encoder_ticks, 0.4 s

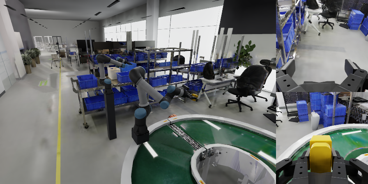R joints -230 -101 136 -188 -58 -14, 506 -791 512, 89 -24 -38, -26 -96 -1, 30. L joints -160 -92 116 -177 -114 2, 546 830 568, 90 -11 -43, -5 -99 15, 85. Camera -584 -1697 1084, 42 83 -37, 89 -45 0
-565,900,3594,-95,1386,1886,30,225,1006,3369,36,750,2072,85

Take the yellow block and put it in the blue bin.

-527,918,3565,-99,1360,1894,0,225,1006,3369,36,750,2072,85
